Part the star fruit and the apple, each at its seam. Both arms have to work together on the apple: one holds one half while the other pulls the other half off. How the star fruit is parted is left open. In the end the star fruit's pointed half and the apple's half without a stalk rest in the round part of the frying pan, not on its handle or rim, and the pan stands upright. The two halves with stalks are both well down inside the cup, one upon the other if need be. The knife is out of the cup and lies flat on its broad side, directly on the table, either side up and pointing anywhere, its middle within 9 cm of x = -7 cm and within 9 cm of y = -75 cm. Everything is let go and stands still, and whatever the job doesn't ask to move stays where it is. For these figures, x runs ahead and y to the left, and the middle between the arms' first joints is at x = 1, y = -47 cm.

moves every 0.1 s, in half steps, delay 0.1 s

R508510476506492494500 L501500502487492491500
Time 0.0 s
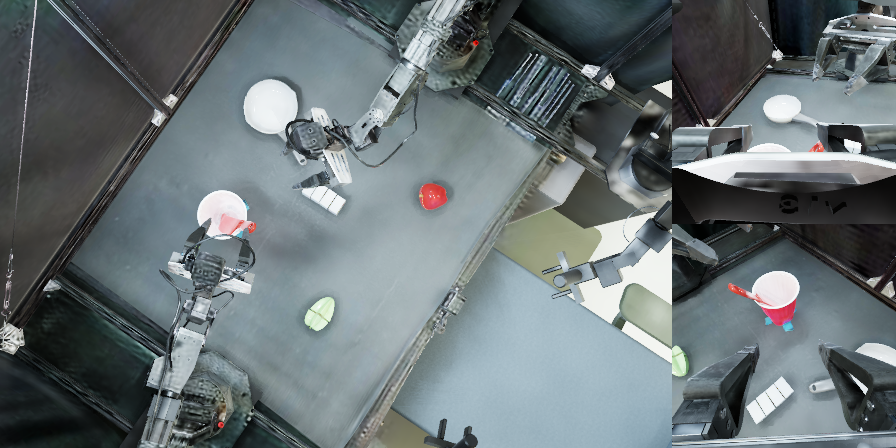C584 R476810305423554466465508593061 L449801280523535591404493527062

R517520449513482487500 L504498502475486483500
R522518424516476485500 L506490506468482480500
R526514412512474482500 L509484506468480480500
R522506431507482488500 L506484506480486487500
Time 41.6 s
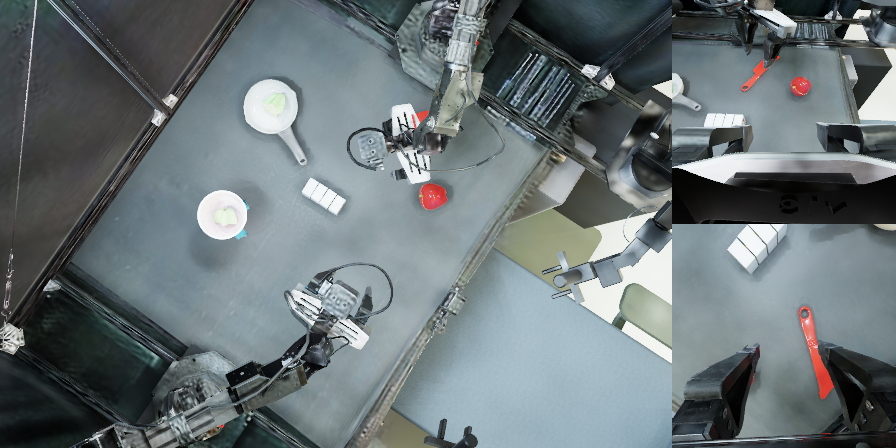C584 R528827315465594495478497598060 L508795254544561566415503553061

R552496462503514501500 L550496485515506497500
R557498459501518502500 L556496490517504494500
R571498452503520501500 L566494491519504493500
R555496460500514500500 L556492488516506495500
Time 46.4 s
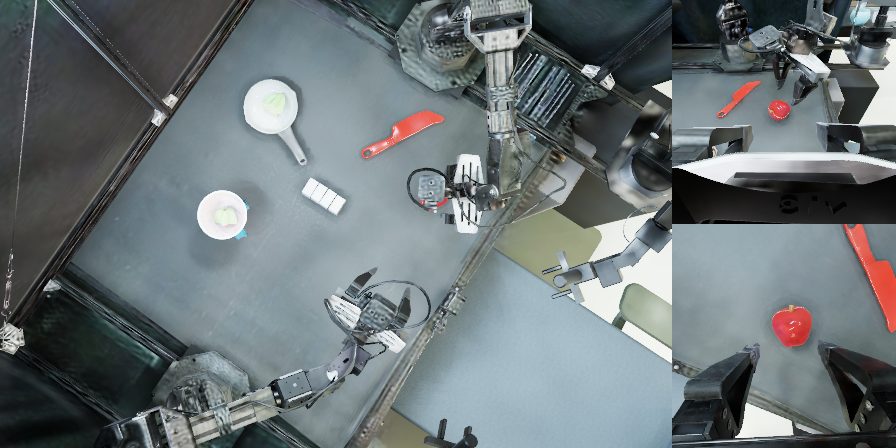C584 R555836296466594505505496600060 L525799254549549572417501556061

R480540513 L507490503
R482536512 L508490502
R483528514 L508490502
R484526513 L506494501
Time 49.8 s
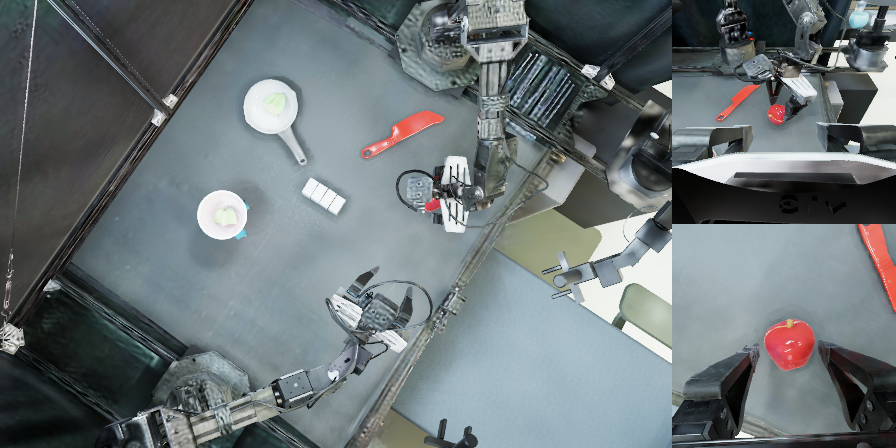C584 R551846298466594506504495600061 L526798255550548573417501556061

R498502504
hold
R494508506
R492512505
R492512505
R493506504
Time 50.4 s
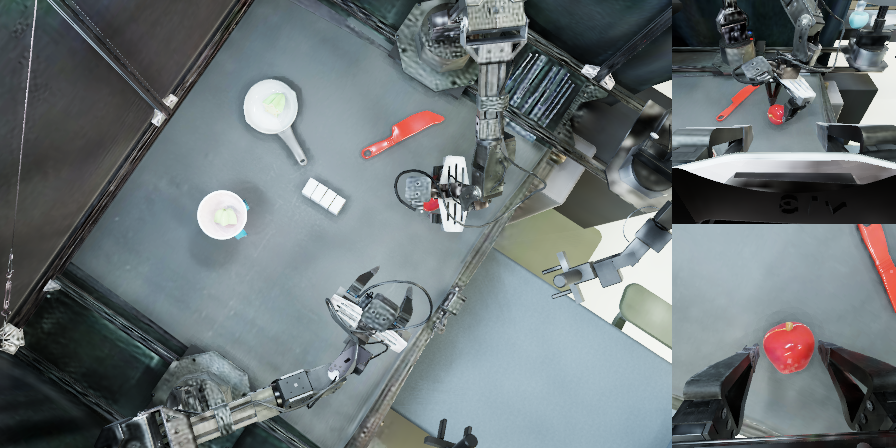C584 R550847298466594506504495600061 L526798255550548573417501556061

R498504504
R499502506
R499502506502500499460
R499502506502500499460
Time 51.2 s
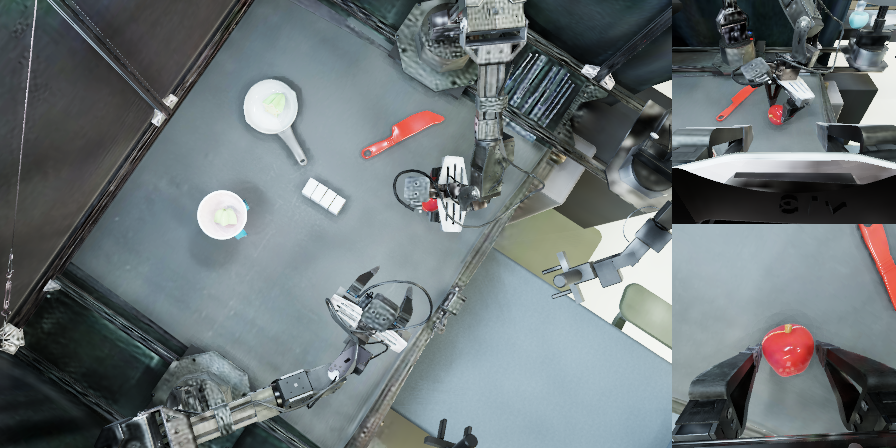C584 R550847298466594506504495600055 L526798255550548573417501556061

R499502506
R497468502
R497434502500498500490
R492400491494488509490
R486380478486480516490
R487394468484470522490
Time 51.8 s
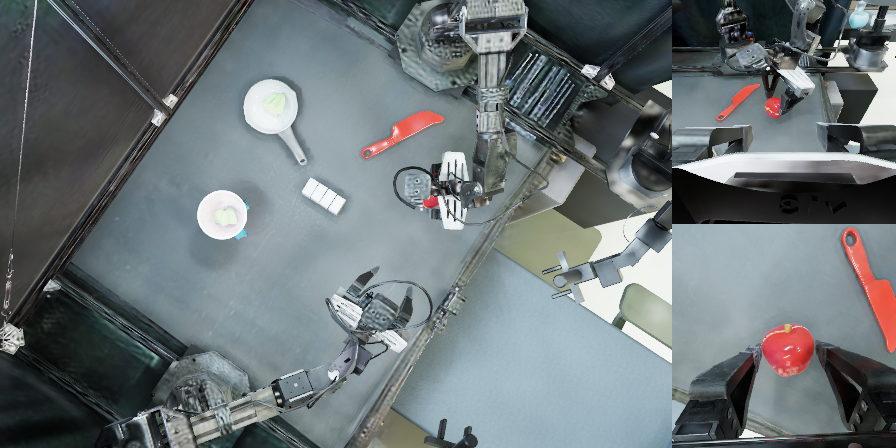C584 R548838298463593505501495600055 L526798255550548573417501556061

R489414464483464525490
R490434462481462526490
R488444460480462527490
R490454462480460527490
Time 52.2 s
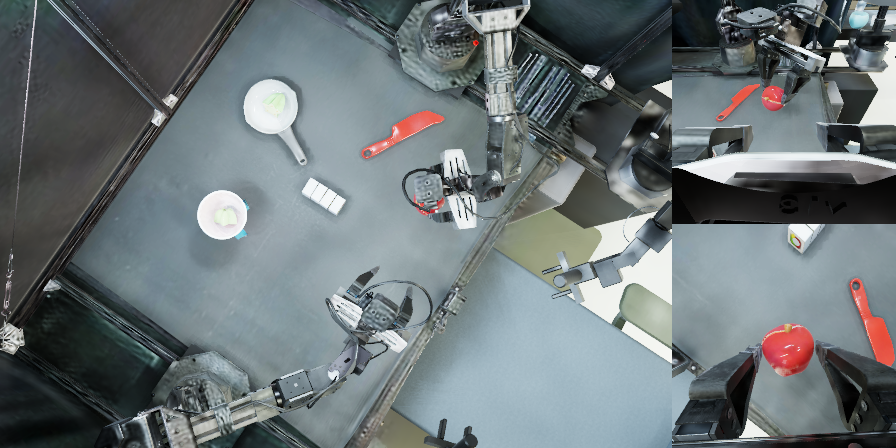C584 R545825293451586489482502598055 L526798255550548573417501556061

R490460466482460528490
R488462467482460528490
R487462468483462530490
R488462467483462530490
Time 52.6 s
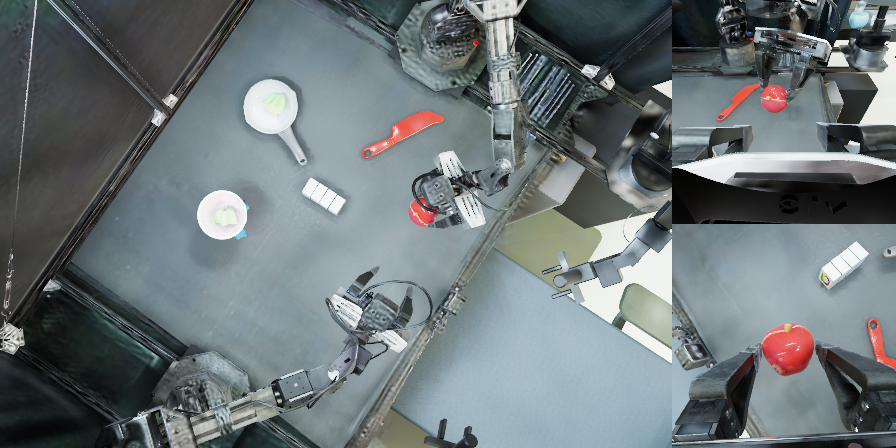C584 R542819287442575468460508591055 L526798255550548573417501556061

R488460467483462530490
R490460466482460528490
R490464466482460528490
R486462466482464528490
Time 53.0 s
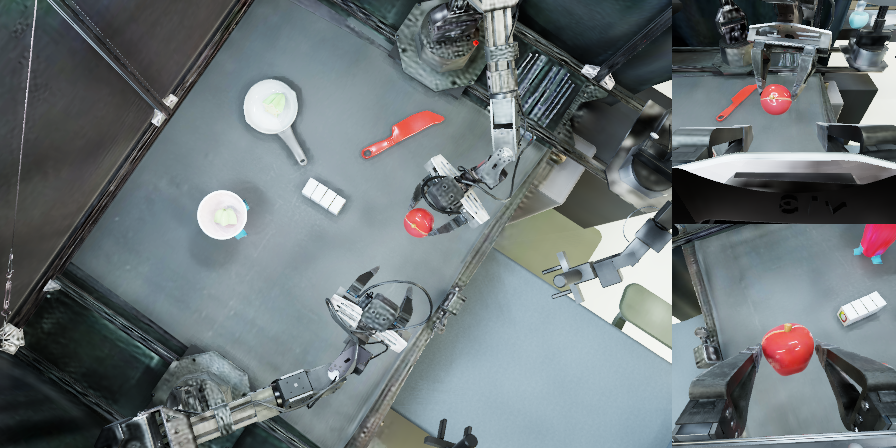C584 R541814280441561448439507579055 L526798255550548573417501556061

R480462465481466529490
R477460460484468527490
R473464458487472525490
R476468463490476518490
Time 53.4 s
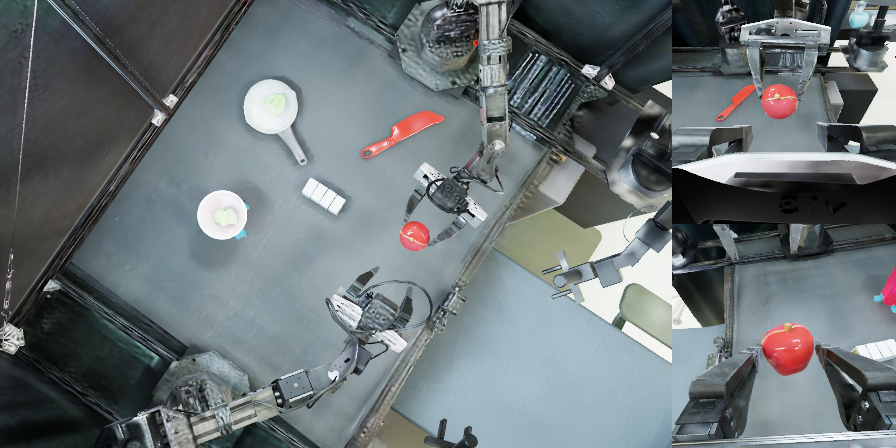C584 R538808273445546431423504564055 L526798255550548573417501556061

R481476470493486512490
R484486475497492507490
R486488478
R488484477
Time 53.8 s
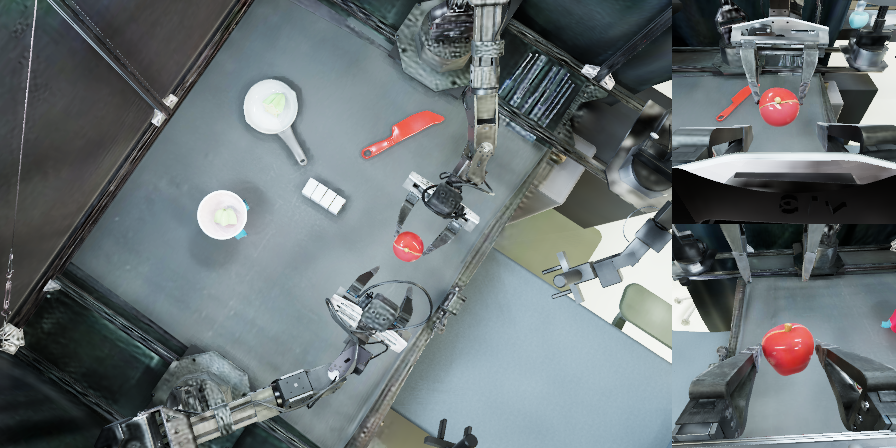C584 R535806269448541425418500557055 L526798255550548573417501556061

R486482478497498502490
R487486480
R490486480
R488486482
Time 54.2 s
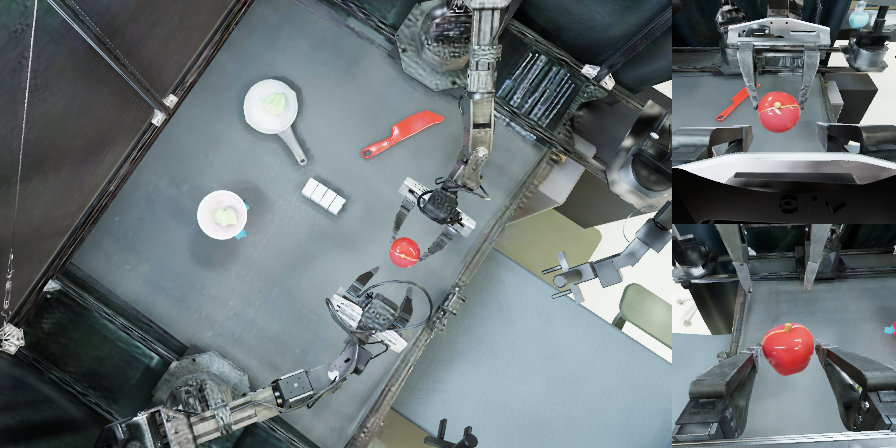C584 R533805266449540424417501556055 L526798255550548573417501556061

R490486485
R495488489
R496490493
R495490496
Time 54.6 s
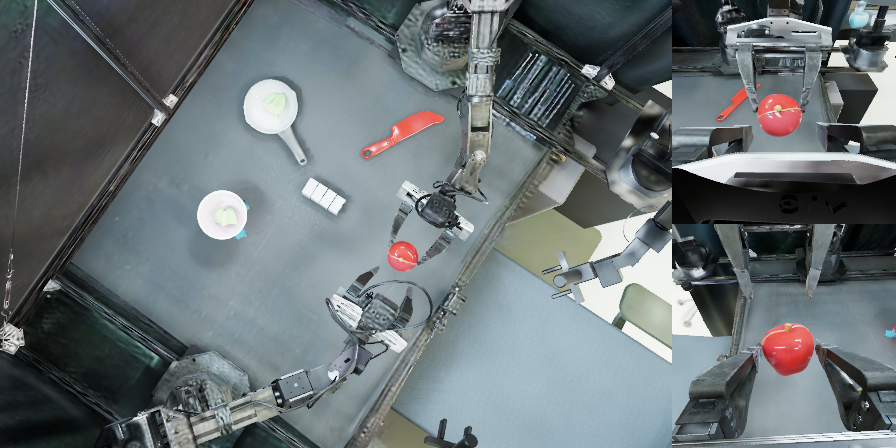C584 R532804265449540424417500555055 L526798255550548573417501556061

R497490495
R497490495
R497490495
R497490495
R497490495
R497490495
R495492496
R498496497
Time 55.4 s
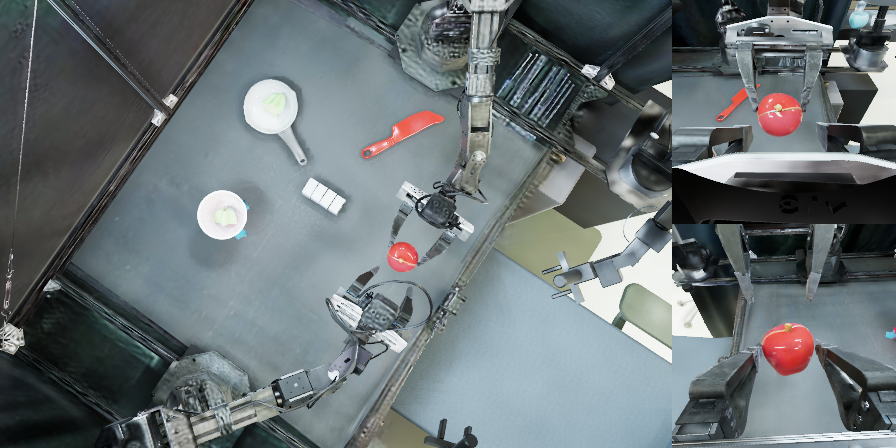C584 R532803264449540423417501555055 L526798255550548573417501556061

hold
hold
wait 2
L499512510
L497524521
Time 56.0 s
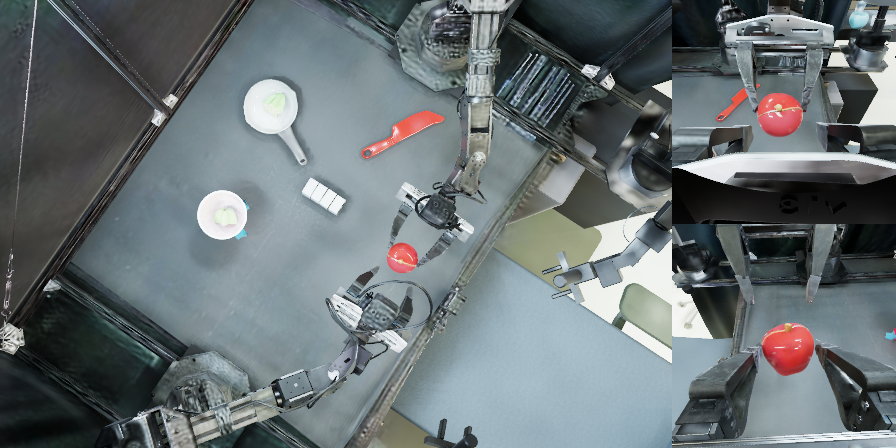C584 R531803264449539423417501555055 L526798255550547573417501556061

L497532525
L495536529
L498532527
L501526523
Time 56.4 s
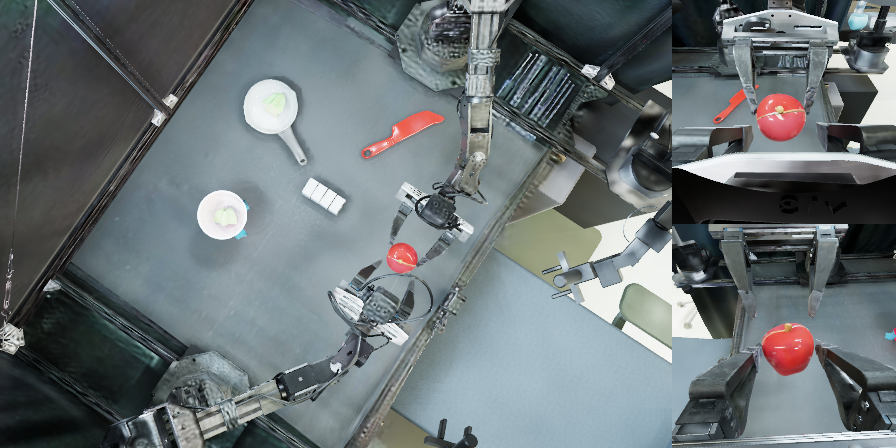C584 R531803264449539423417501556055 L528801258551547572418502557061

L498518516
L499514517
L504510517
L503508519
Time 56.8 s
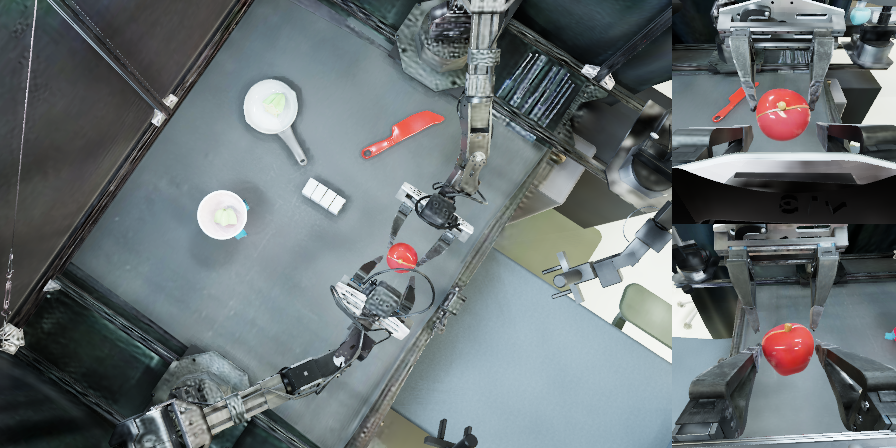C584 R531803264449539423417501556055 L528804260550548572418501557061

L505506518
L505506518
L505504518
L500504514
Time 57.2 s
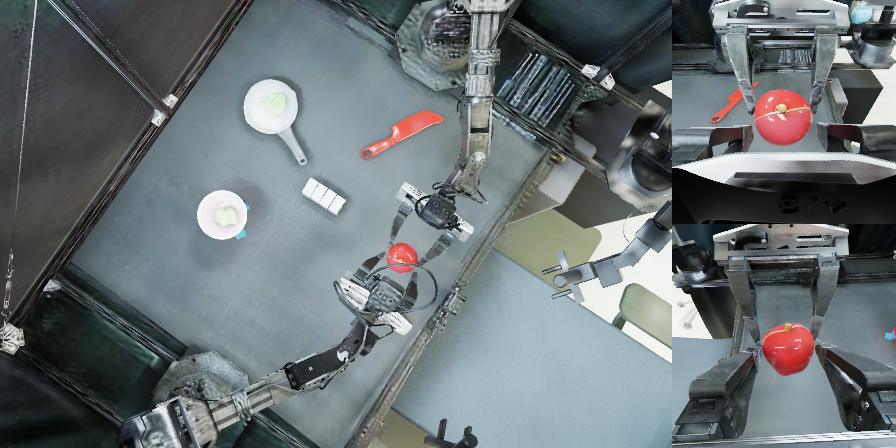C584 R531803264449539423417501556055 L530805262550548572418500557061

L498502511
L498498508
L497498509
L497500507
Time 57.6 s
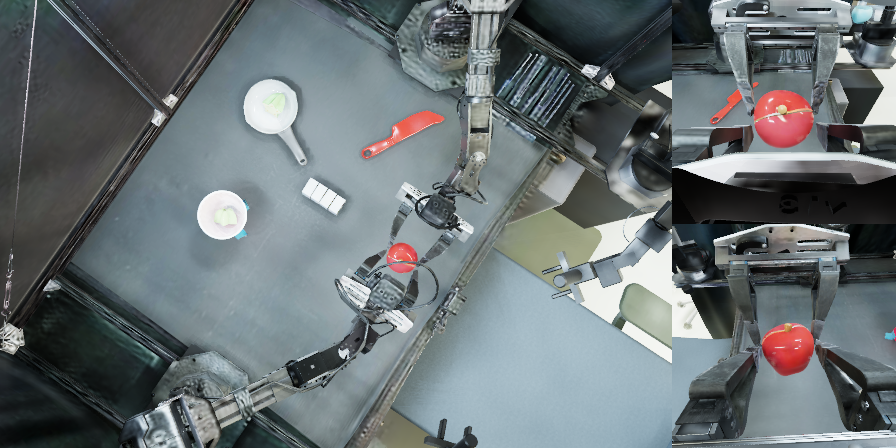C584 R531803264449539423417501556055 L530806262550548572418500557061

L497496509
L495498508499496498460
L497498507499496498460
L495498508500496500460
L497500507500498500460
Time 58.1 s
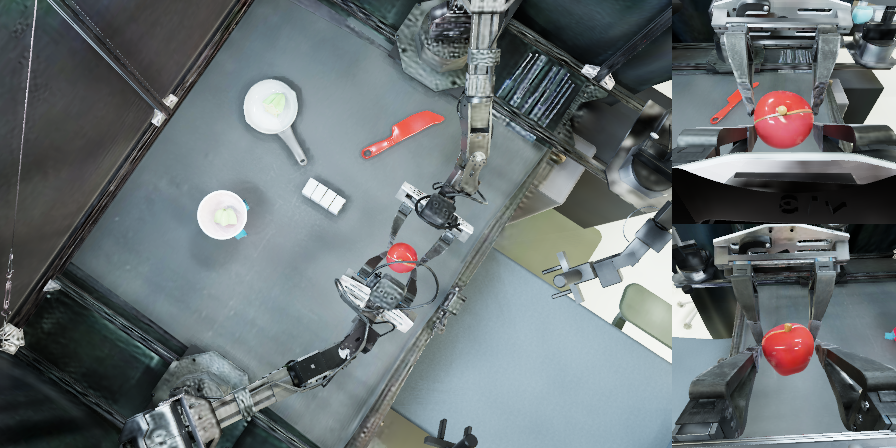C584 R531803264449539424417501556055 L530806263550548572418501557053

L497498507500498500460
L497498507
L496498505
L499500506
L495500508
L497498507
L497500507
L497500507
L497498507
L499498506
L497500507
L497498507
L497500507
L497500507
L497498507
L496498505
L495500508
L497498507
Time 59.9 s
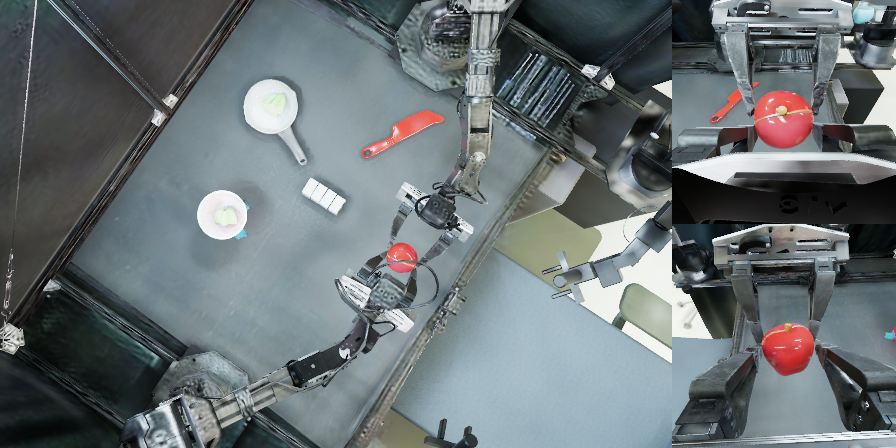C584 R531803264449539424417501556055 L530806263550548572417501556052

L497500507
L497498507
L494500502
L491504497
L487506491
L484508486
L479514478
L474516471
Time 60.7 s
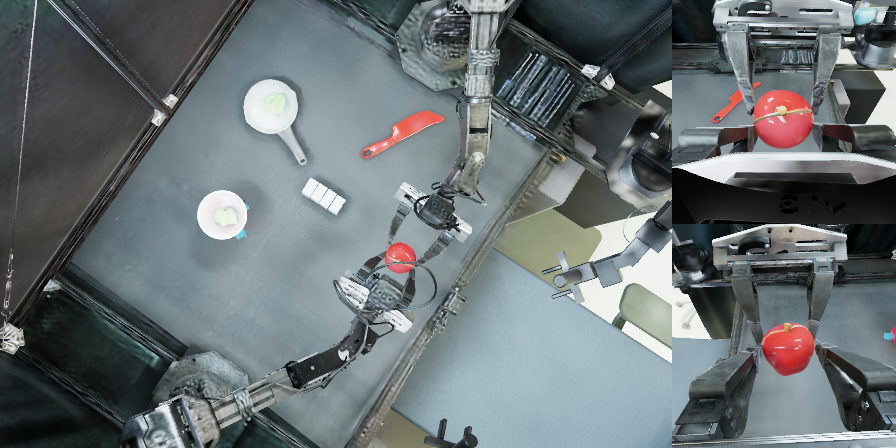C584 R531803264449539424417500556055 L529806262549548573417501556052

R504506528503498501490 L453508464497500502490
R505510556504498500490 L434494460497500502490
R505510556 L443492467
R484514556508500495490 L447498480494502506490
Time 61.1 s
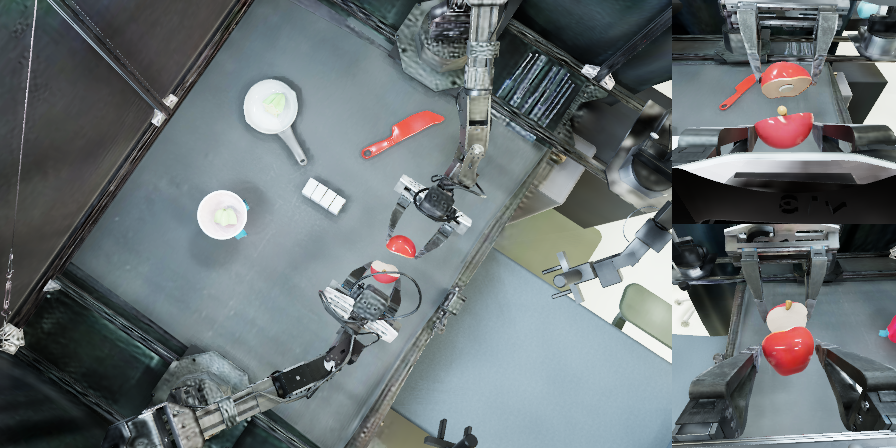C584 R531803268449540424417499556055 L522807257548549573416501555052

R465522560513500491490 L445504488490504511490
R447524570516502487490 L436502496485502510490
R436524570515504486490 L432502508482500509490
R438528566515504483490 L434502516481500507490
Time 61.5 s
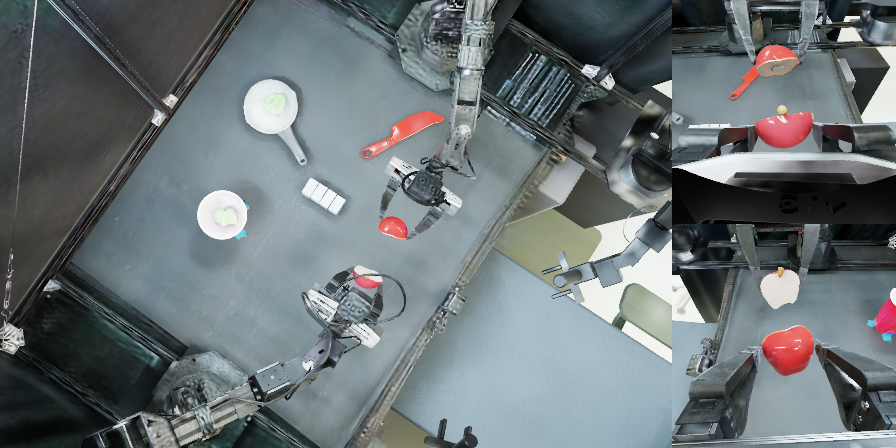C584 R526805278452547426416498554055 L513807256547556569418498558052

R445526559514504484490 L440502517481500507490
R451524553512504485490 L443504518481500507490
R461522547512504485490 L445502519481500507490
R465520542509506485490 L446496520480498506490
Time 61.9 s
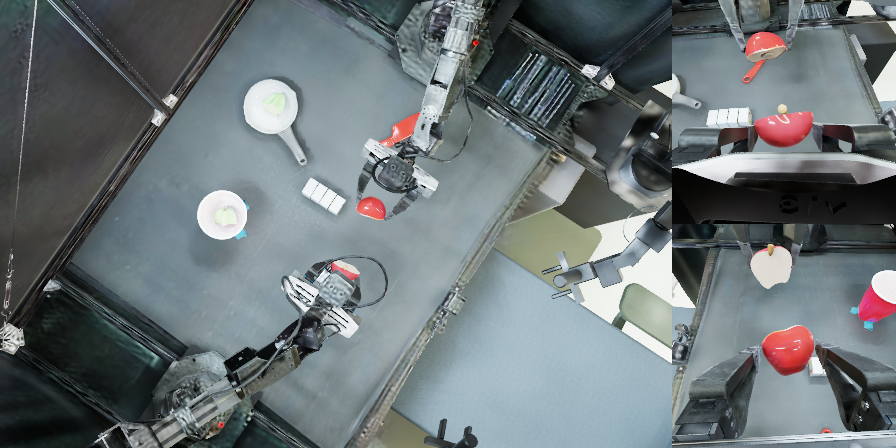C584 R517808286454555431416497553055 L504807258543565563420496559052

R467518538506506484490 L442494525478498507490
R468516535505506485490 L435494528476498511490
R468512532503506486490 L428492532474500512490
R469510529504506488490 L426492533474500512490
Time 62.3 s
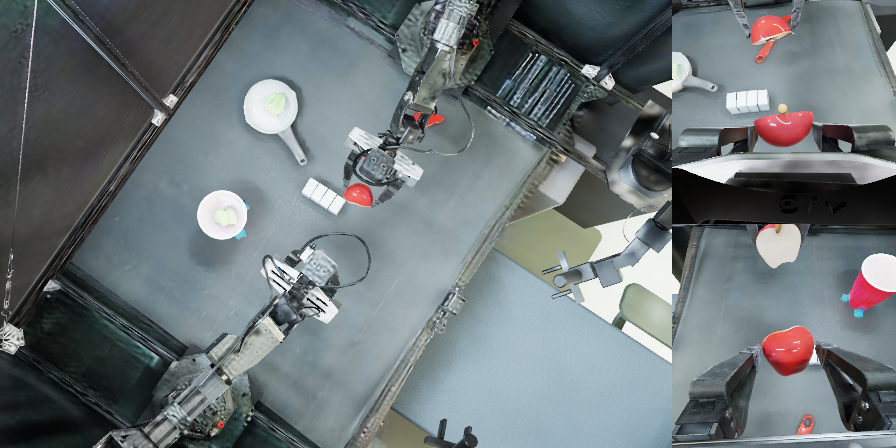C584 R510811293457563436415497553055 L491808264537577553421496561052

R476508525502506489490 L433496529476498511490
R473504525502506489490 L435500528474498512490
R467502526502504489490 L431502530475502513490
R462504529505504490490 L428500532475502516490
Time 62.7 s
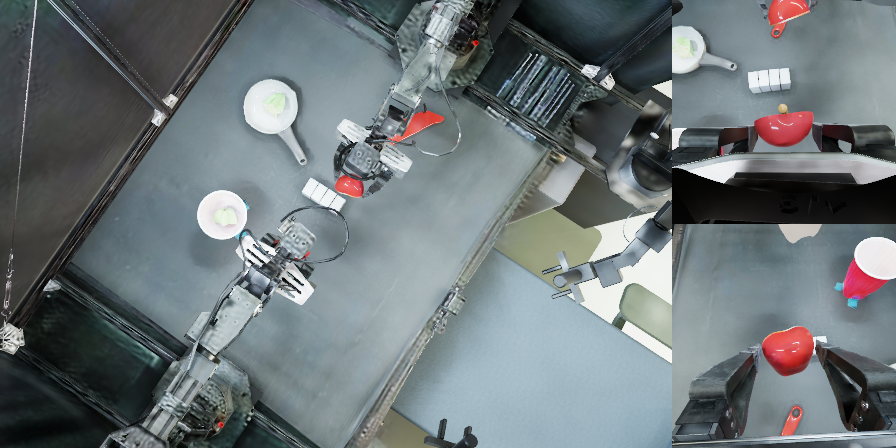C584 R507813298459568439416498554055 L480807268530585542422496563052

R453508538506506487490 L427500535475500516490
R447514544510506486490 L426500533475502516490
R443516548511508484490 L426500533476502515490
R440518551514506484490 L425498532476502515490
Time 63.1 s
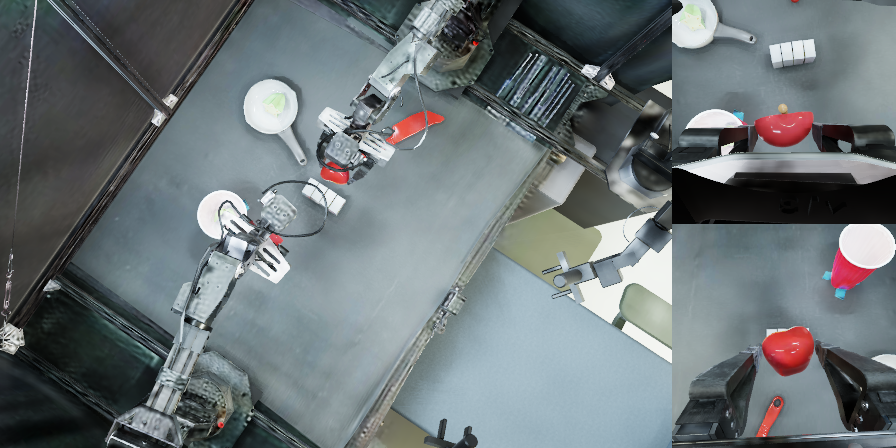C584 R498815306463574444415498553055 L465807275519595527424497565051

R438518552514506484490 L426498533475502516490
R436516553514506484490 L425498532475502516490
R456510535507504488490 L449500524483500511490
R454510536508504490490 L455506519487500509490
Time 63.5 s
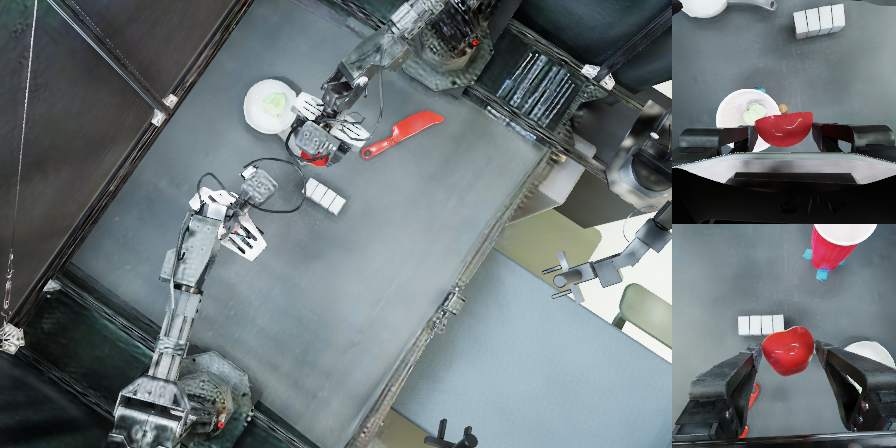C584 R488818315469582452416500555055 L453807280509599512426499567051

R451514541510502489490 L456512521488502510490
R440518551513504487490 L445516526484502513490
R454510539508506490490 L459510517489500509490
R456512538510504489490 L473518510493500504490
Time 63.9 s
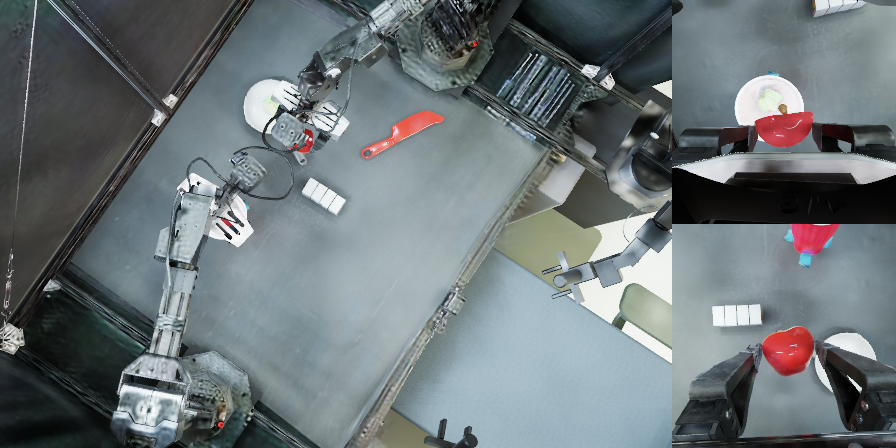C584 R480820323473587459416500555055 L445809284502600503427499568051

R451514541512502490490 L484528508
R439516553514502489490 L485538507496502500490
R453510542509504492490 L487532501
R454514536509504492490 L493540497
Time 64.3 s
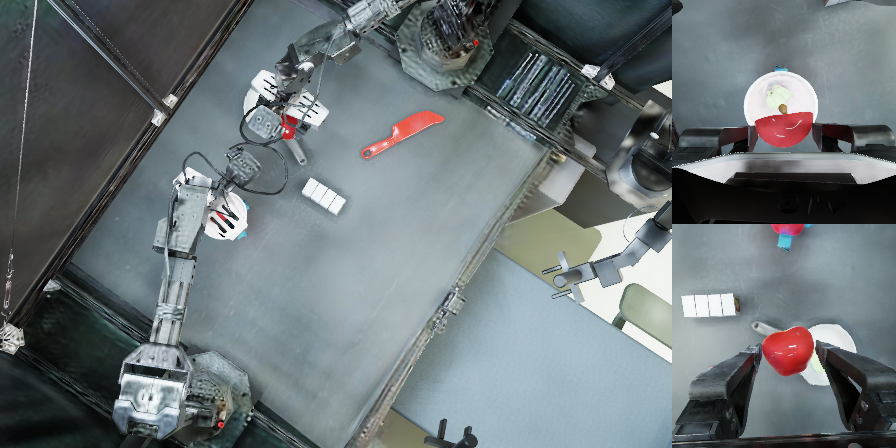C584 R472822330479592466416501555055 L442814286500600501428499569051

R449524540511502491490 L497548495
R448524541511502491490 L497550495
R457532537506504491490 L496534493
R470536527504502495490 L498516494
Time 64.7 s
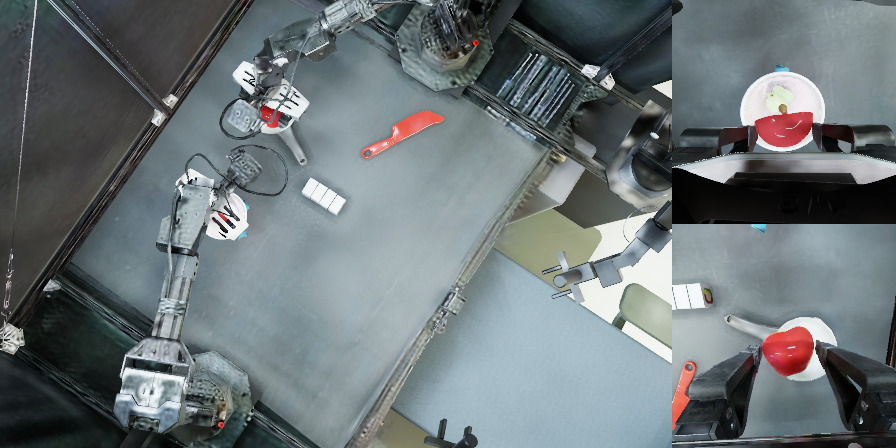C584 R465827337484595473417501555055 L441820286500600500428500569051

R479534516502502496490 L498508494
R485520510 L498506494
R489516505 L497508492
R492518503 L498506494
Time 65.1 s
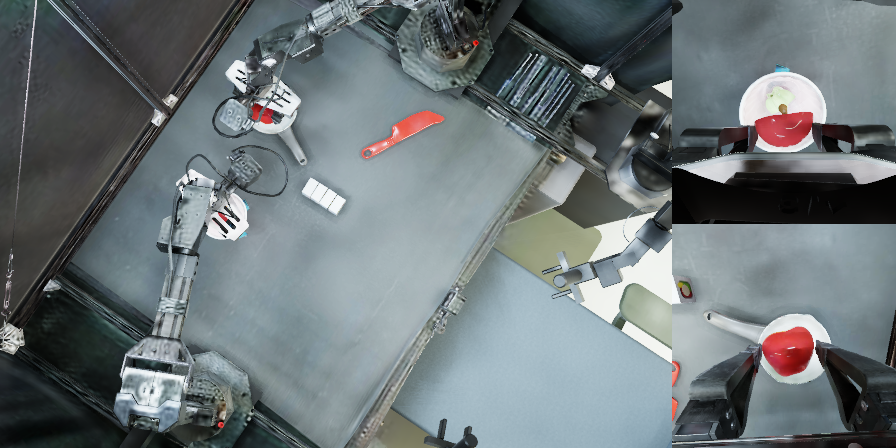C584 R462832340486596476417502555055 L441821286500600500428500569051

R495518503 L497504495
R499520503 L497504495
R503522505 L498504494
R505526504 L498504494
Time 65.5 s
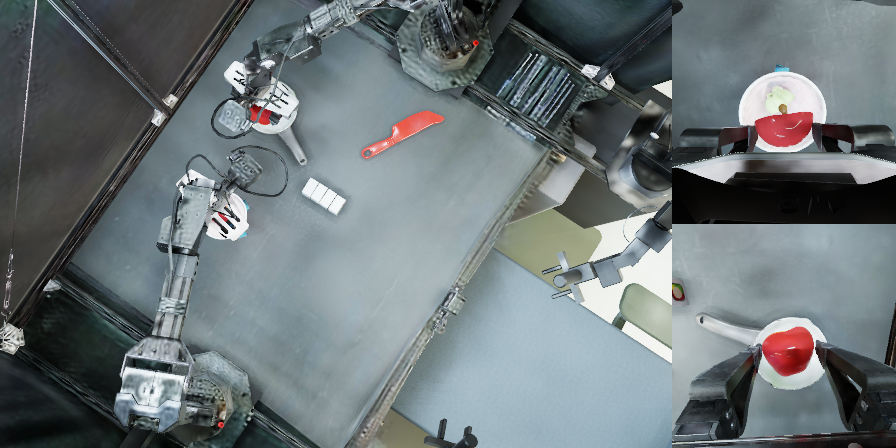C584 R461834340485596476416501555055 L441821286500600500428500569051

R505524504 L498504494
R505520504 L497504495
R505514504 L497504495
R505508504 L497504495
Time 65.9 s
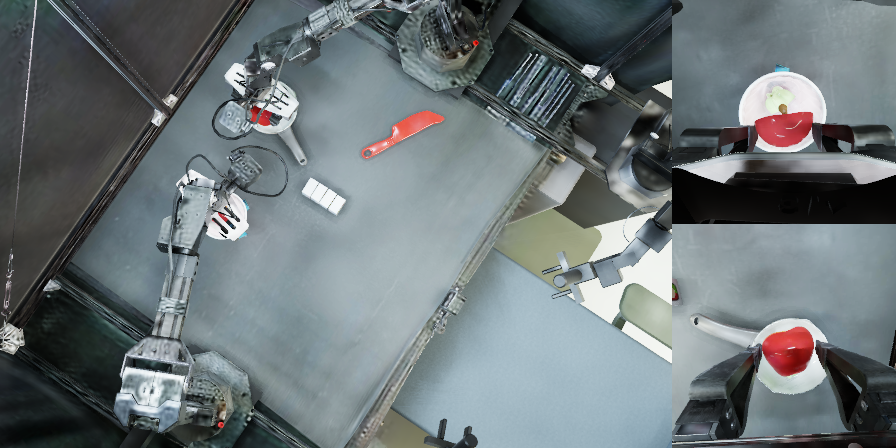C584 R460837340485596476416501555055 L441821286500600500428500569051

R505506504 L498504494
R504506502 L497504495
R504504502 L498504494
R506506501 L497504495
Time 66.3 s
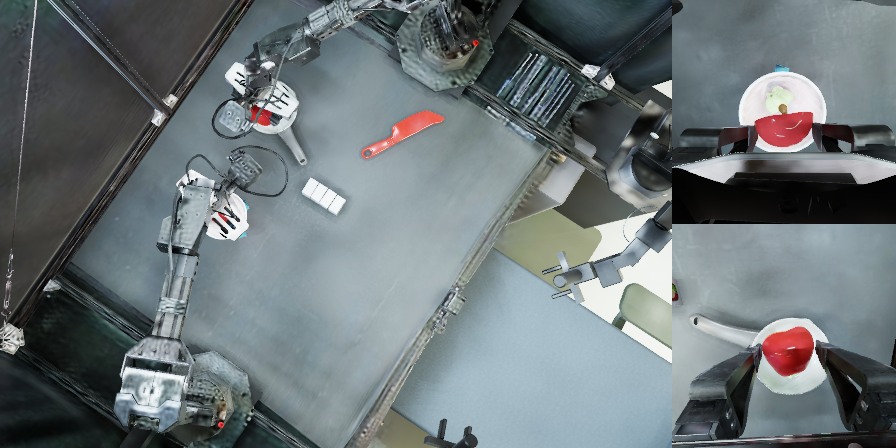C584 R461837340485596475417501555055 L441821286500600500428500569051

R504504502 L497504495
R504504502 L497504495
R504502500 L498504494
R504504502 L500504496
L500504496
R503504501 L498504494
R503502501 L496504493
L497504495
L500504496
R504504502 L500504496
L498504494
R504504502 L498504494
L498506494
R503504501 L497504495
R503504501 L498504494
R503504501 L498504494
R504504502 L498504494
L498504494
L500504496
L500504496
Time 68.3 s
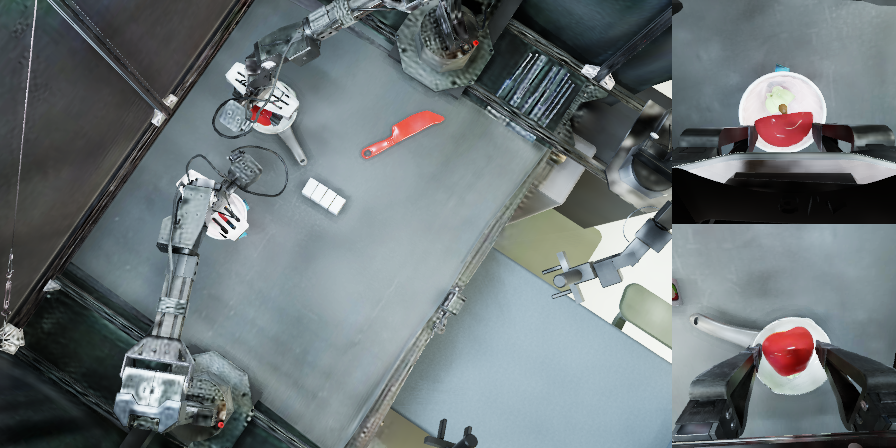C584 R461838340485596475417502556055 L441821286500600500428500569051

R502502503 L497504495
L498502497
L498502497
L498502497
L500504496
R494512502 L500518496
R487530509 L498534497
R487540509 L500546496
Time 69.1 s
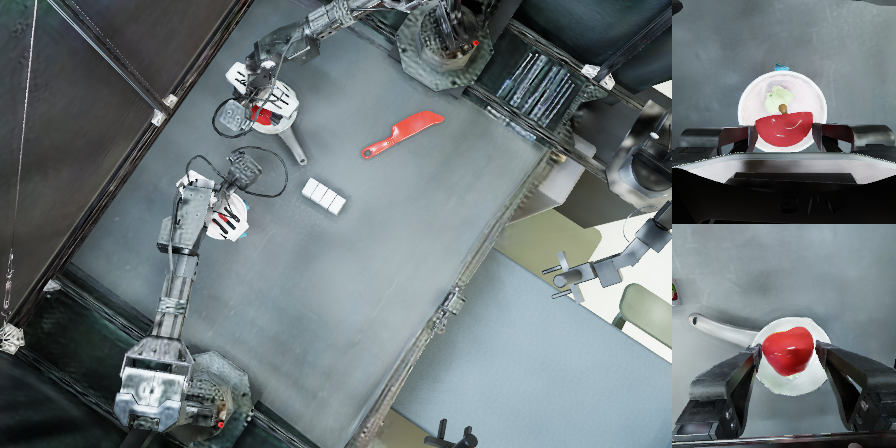C584 R461839341485596475417502556055 L441823286500600500428500569051

R492544505 L498548497
R498538504 L497542495
R500532500 L498536494
R500526500 L500530496
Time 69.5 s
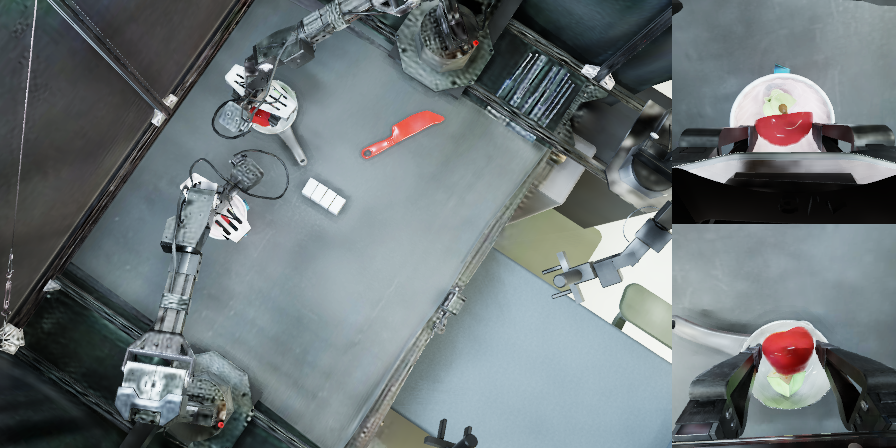C584 R459845342485596475417502556055 L441830286500600500428500569051

R500524500 L500526496
R501520502 L500516496
R502510499 L498510494
R500504500502500499514 L498506494500498500514
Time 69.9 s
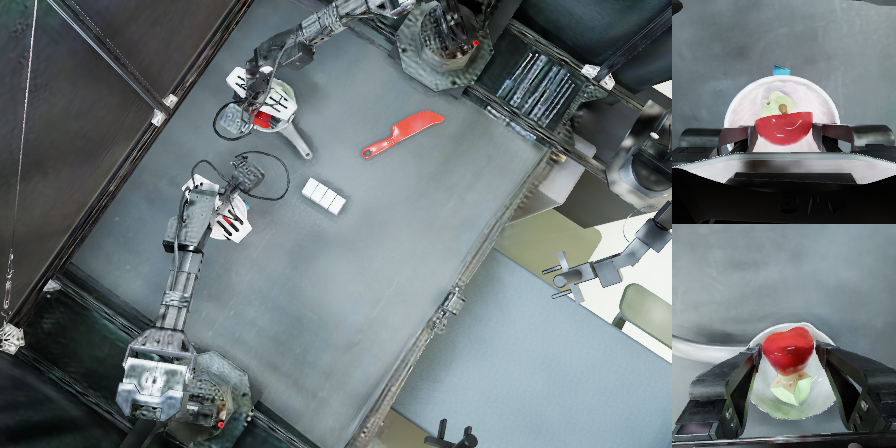C584 R459848342485596475417502556055 L441833286500600500428500569051

R500502500502500499507 L500504496500498500510
R500502500502498499506 L498504494498498501508
L501506490
L502506492
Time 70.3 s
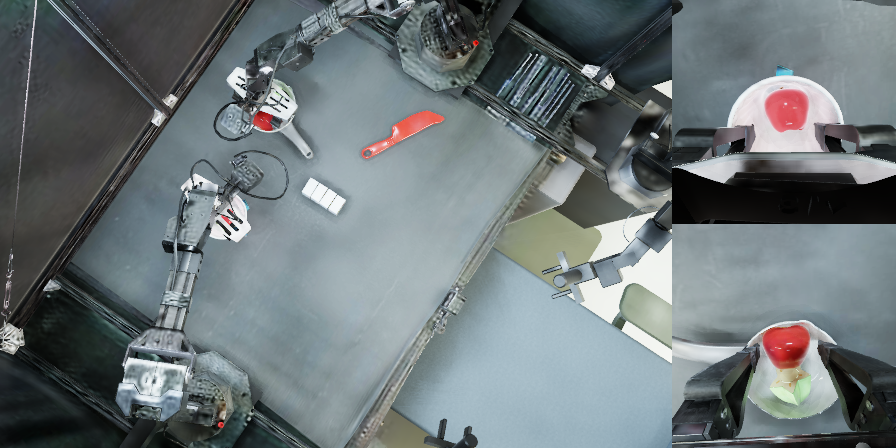C584 R460849342486596475417502556060 L441833286500600501428499569056

L503504491
R497468499 L502470492
R496436498 L503438491
R497392502 L503398486501498497500
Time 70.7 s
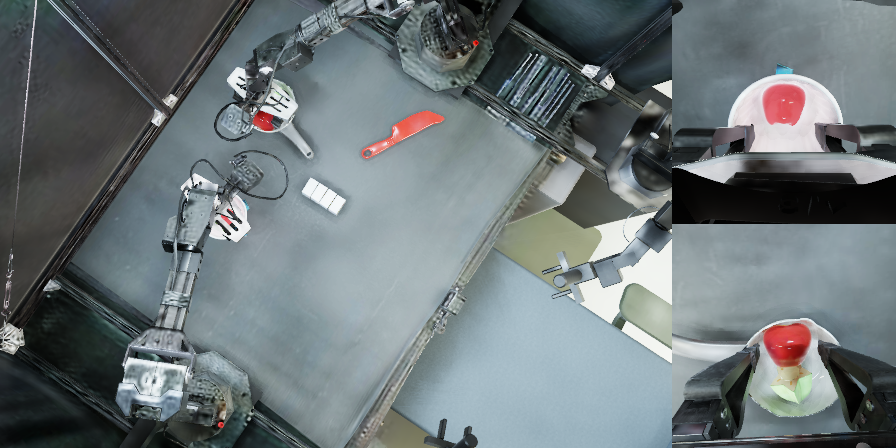C584 R460848342488596476417504555060 L440831286499600499428500569058

R496362505499502506500 L504366488506498494500
R507354522499502506500 L504370455517498486500
R517358537499502506500 L501388421526500478500
R511404528499502506500 L497422418524500478500
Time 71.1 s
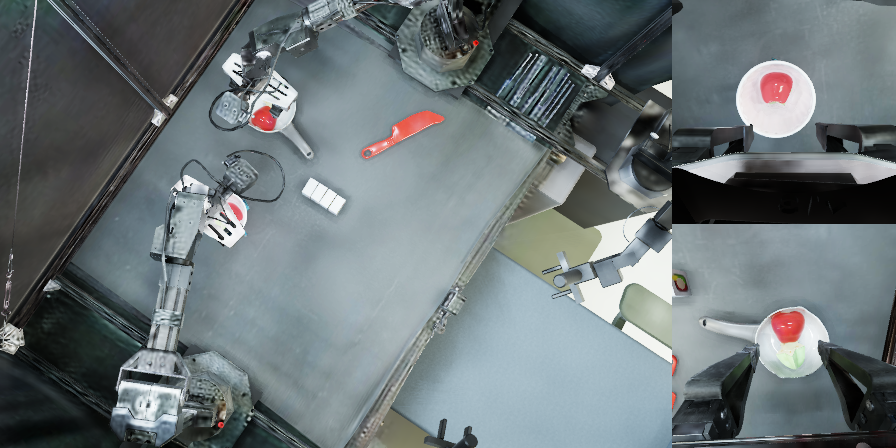C584 R462828344489596476417504555060 L441813280503600503428500569059

R503448515 L499454436517498482500
R495476503 L501476454511498488500
R494482499 L501484464508498490500
R493482497 L502488470506500491500
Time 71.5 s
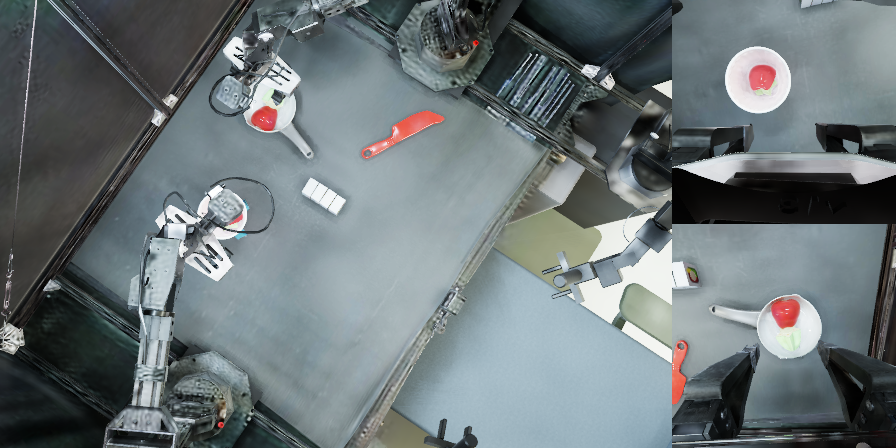C584 R463821347488596476417504556060 L440804270512598513427500569059

R495482496 L499490477507498493500
R493480497499500506500 L501492480506500494500
R494486499 L503492482506500494500
R496492500 L503492482503498493500
